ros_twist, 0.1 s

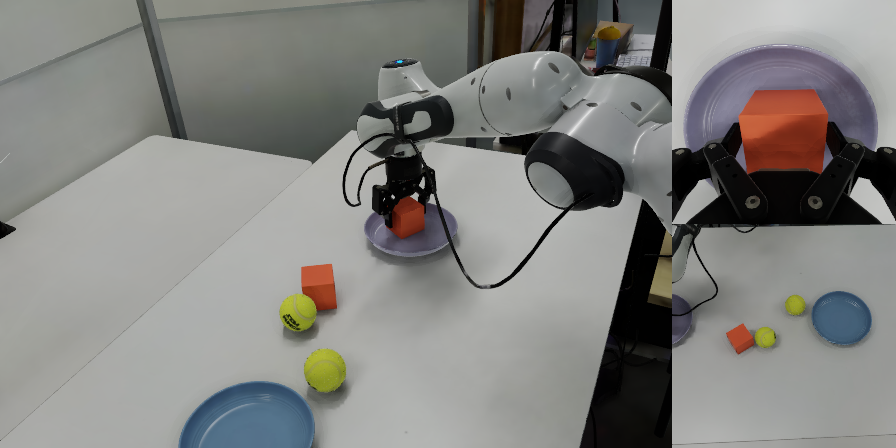R 703 -180 35, -1 0 -100, -33 -94 0, 85. Camera 46 716 760, 58 -60 -55, -76 -65 -9

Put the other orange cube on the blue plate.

twist: {linear: {x: 0.003, y: 0.000, z: 0.080}, angular: {x: 0.00, y: 0.00, z: 0.00}}
gripper: {position: 0.085}
